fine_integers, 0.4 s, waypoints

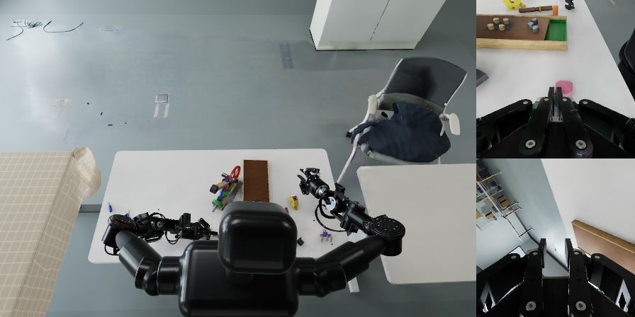R 496 -297 171, 80 32 -50, -59 30 -75, 28. L 249 105 18, 5 -87 -50, -100 -6 0, 5. Camera -134 13 1267, 54 -1 -84, 1 -100 2
49592,-29713,17074,-13964,16004,-4009,2766,24865,10476,1834,16354,-15436,9458,541

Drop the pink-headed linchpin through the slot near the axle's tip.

49590,-29716,17068,-13965,15989,-4010,2826,24863,10623,5383,16407,-15426,9454,0
